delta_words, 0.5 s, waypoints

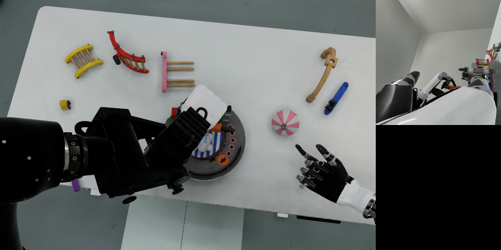R 279 661 145, -50 -36 79, -30 93 23, 66, tips -26 122 206, -30 198 210, -39 127 163, -60 130 156, -82 134 150. L 35 642 192, 6 98 -17, 55 11 83, 15, tips 28 118 189, 30 171 199, 37 127 148, 58 132 142, 80 136 135. Camera 773, -1 96 29, 100 1 0

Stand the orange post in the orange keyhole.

R right 0 tipaway 0 open 3t500501500i500499500m500500500 L left 12 up 30 away 28 tipaway 5 ccw 4 tipleft 1 close 15t500500500i500499500m500500500
